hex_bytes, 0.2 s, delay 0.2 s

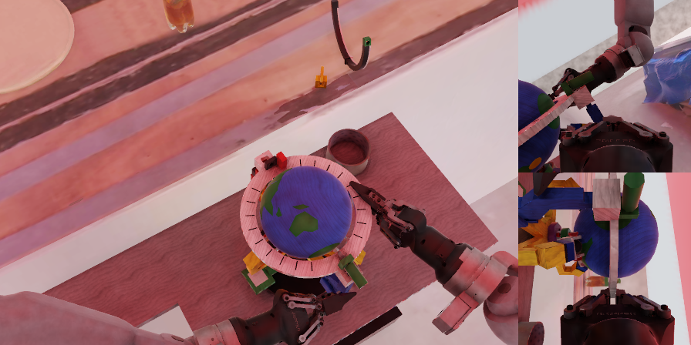R 149 769 369, -74 -1 67, 1 -100 0, 8. L 141 829 216, 92 9 39, 30 49 -82, 0. Camera 882, 0 89 46, 100 0 0

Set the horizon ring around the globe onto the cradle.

8017D97F9800800800FFF800800800800800800FFF
